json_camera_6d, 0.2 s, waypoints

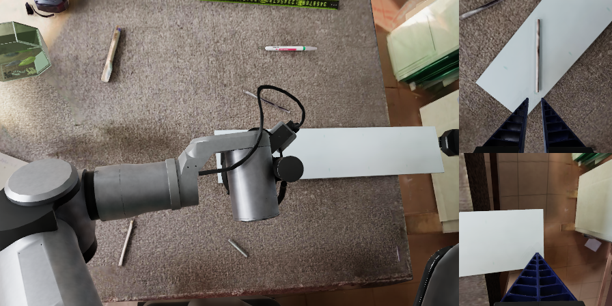R 507 -8 935, -5 7 100, 100 -6 6, 0. L 37 39 835, 6 1 100, 70 71 -5, 22. Camera 841, 18 -25 -95
{"right": {"position": [0.507, -0.008, 0.935], "rotation": [-0.060, -0.996, 0.068, 0.997, -0.056, 0.059], "gripper": 0.000}, "left": {"position": [0.037, 0.039, 0.835], "rotation": [0.709, -0.704, -0.041, 0.703, 0.710, -0.049], "gripper": 0.022}}

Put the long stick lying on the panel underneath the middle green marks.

{"right": {"position": [0.507, -0.008, 0.935], "rotation": [-0.060, -0.996, 0.069, 0.997, -0.056, 0.058], "gripper": 0.000}, "left": {"position": [0.040, 0.041, 0.846], "rotation": [0.713, -0.700, -0.050, 0.698, 0.714, -0.055], "gripper": 0.024}}
